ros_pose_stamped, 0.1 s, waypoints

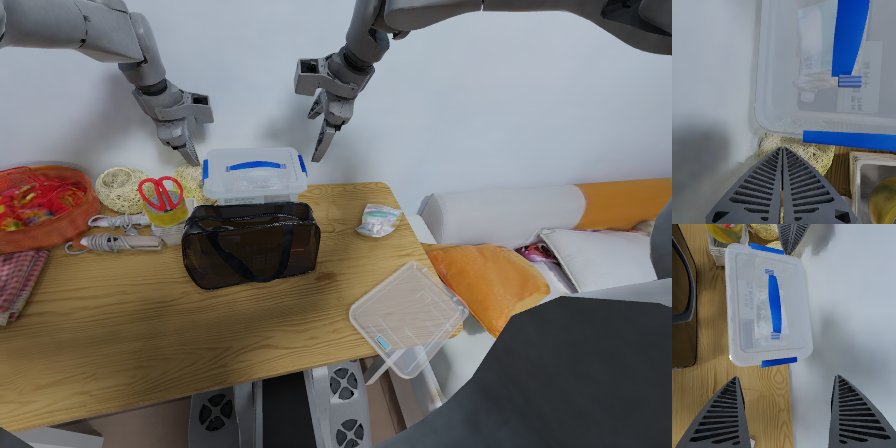R 507 -122 264, 40 19 -90, 91 -4 40, 118. L 589 195 134, 25 -8 -96, -96 -10 -25, 0. Base. Head -15 49. Camera -115 9 633, 64 -24 -73, -21 -97 14
right_pose: {position: {x: 0.5072, y: -0.1218, z: 0.2636}, orientation: {x: 0.687, y: 0.690, z: 0.215, w: 0.079}}
right_gripper: {position: 0.1184}
left_pose: {position: {x: 0.5891, y: 0.1953, z: 0.1335}, orientation: {x: -0.732, y: 0.668, z: -0.122, w: 0.057}}
left_gripper: {position: 0.0000}
base: {forward: 0.0000, left: 0.0000, turn_left: 0.000}
head: {pan: -0.259, tilt: 0.854}

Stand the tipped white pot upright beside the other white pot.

right_pose: {position: {x: 0.5070, y: -0.1219, z: 0.2634}, orientation: {x: 0.686, y: 0.692, z: 0.213, w: 0.076}}
right_gripper: {position: 0.1200}
left_pose: {position: {x: 0.5879, y: 0.1946, z: 0.1280}, orientation: {x: -0.733, y: 0.666, z: -0.125, w: 0.061}}
base: {forward: 0.0000, left: 0.0000, turn_left: -0.001}
head: {pan: -0.259, tilt: 0.847}
